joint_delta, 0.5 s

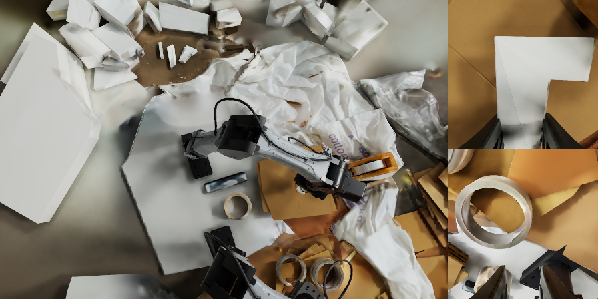R joints -45 82 71 -90 -7 10, 148 -312 180, -5 21 -98, -83 -55 -8, 26. L joints -39 117 101 -75 -4 -75, 310 -41 129, 4 7 -100, 60 -80 -3, 31. Camera 20 -84 1113, 7 22 -97, 95 -30 0

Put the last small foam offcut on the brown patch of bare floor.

R500500500500500500501 L501488593395504501494
